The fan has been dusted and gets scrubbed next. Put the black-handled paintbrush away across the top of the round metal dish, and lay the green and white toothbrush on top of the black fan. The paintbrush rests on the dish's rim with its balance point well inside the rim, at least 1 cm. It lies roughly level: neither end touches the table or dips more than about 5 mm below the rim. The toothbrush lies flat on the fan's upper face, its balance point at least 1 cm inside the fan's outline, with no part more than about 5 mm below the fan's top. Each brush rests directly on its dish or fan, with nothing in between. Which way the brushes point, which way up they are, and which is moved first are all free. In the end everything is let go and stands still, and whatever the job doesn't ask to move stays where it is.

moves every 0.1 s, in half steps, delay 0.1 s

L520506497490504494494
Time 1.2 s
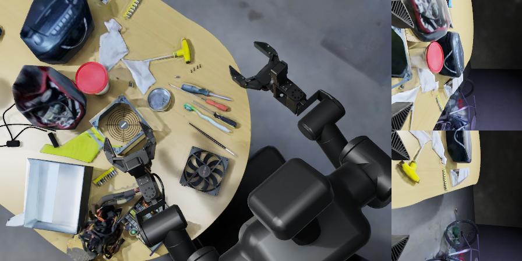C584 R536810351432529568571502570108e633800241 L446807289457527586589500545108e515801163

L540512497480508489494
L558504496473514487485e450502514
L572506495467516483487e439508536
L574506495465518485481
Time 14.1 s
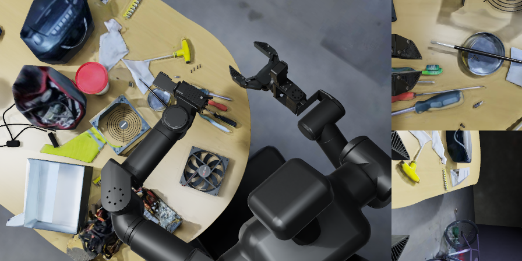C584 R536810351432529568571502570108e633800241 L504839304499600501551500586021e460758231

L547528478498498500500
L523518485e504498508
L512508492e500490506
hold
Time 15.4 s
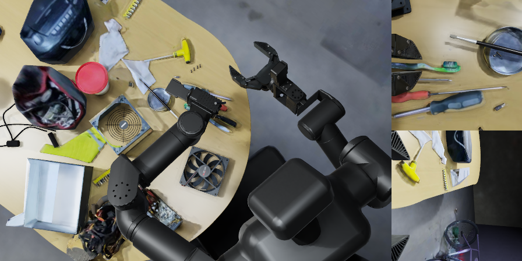C584 R536810351432529568571502570108e633800241 L510843302499600500550500586021e462759233

L500516496
L500516496e498492504
L498514496e498490504
L494512500
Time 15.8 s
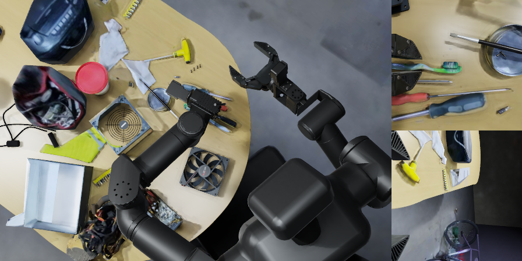C584 R536810351432529568571502570108e633800241 L510846301500600500551500586021e463759233

L496514500
L498510500
L500510498
L502510498
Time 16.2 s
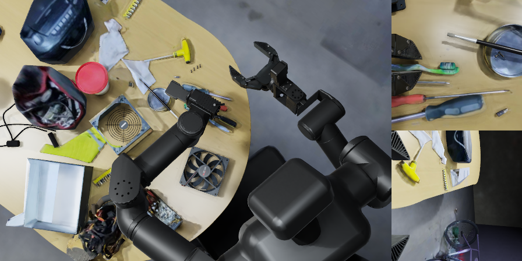C584 R536810351432529568571502570108e633800241 L509847301499600500550500586021e463759233

L500510498
L500508498
L500508498
L500508498
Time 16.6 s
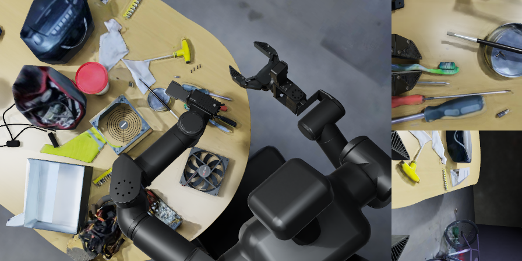C584 R536810351432529568571502570108e633800241 L509849301499600500550500586021e463760233

L498506496
L496504494
L496502490
L494502490
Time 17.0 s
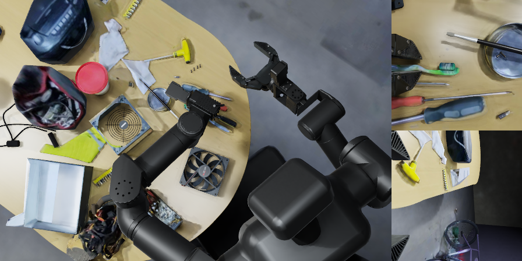C584 R536810351432529568571502570108e633800241 L509849300499600500551500586021e463760233

L496504494
L496504496
L498504496
L498504496
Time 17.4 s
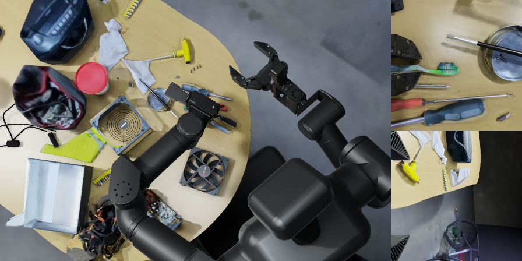C584 R536810351432529568571502570108e633800241 L509849300499600500551500586021e462760232

L498502498
L498502498
L498502498
hold
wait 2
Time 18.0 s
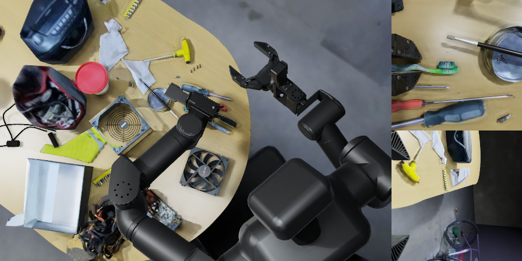C584 R536810351432529568571502570108e633800241 L509849300499600500550500586021e462760232

hold
L500502502500502500500
L500504502500504498500
L502506502
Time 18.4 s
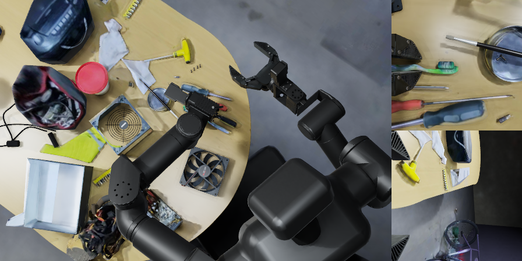C584 R536810351432529568571502570108e633800241 L508850300500600500552500586021e462760232

L502506502
L502506502
L504506502
L504506500
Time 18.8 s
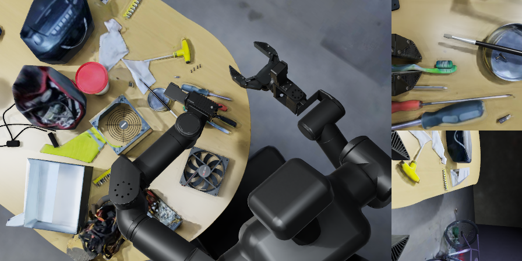C584 R536810351432529568571502570108e633800241 L508851300500600500552500586021e462760232

L504506500
L504506502
L500500500
hold
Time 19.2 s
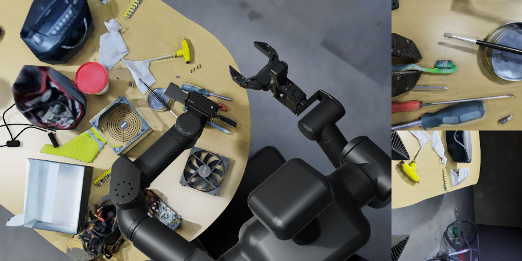C584 R536810351432529568571502570108e633800241 L508851300500600500552500586022e462761232

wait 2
L500500500500500500478
L500500500500500500478
L502500502500500500486
L500498502500500500489
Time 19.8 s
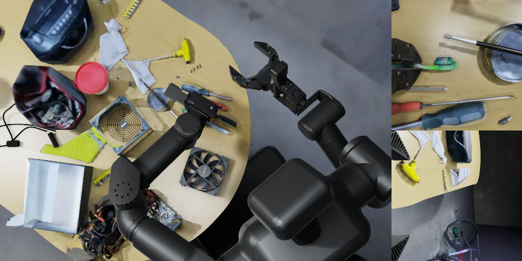C584 R536810351432529568571502570108e633800241 L508851300500600500552500586012e462760232

L502498502500500500489
L502498500500500500489
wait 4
L500480502
L500462502
L500444498
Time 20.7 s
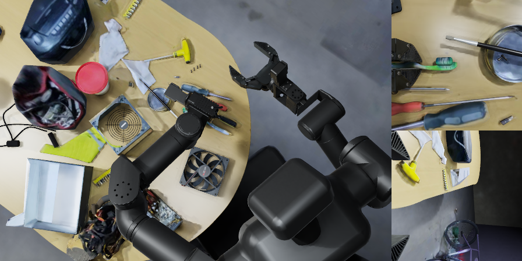C584 R536810351432529568571502570108e633800241 L508847299500600499552501585012e461759231

L500436490
L501450462
L502464438
L505484408
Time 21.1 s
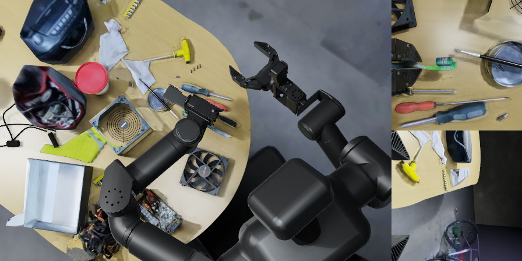C584 R536810351432529568571502570108e633800241 L508838289500600500551500586012e455755224

L506494392
L508500384e466486439
L508500388500500500490e470480443
L502500404
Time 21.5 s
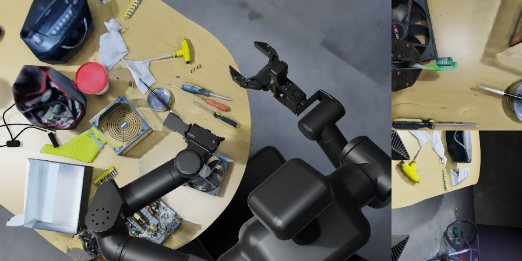C584 R536810351432529568571502570108e633800241 L509837269499600500551500586012e449754214

L505504412
L506506434
L506508448e491486482
L505506474e494484498
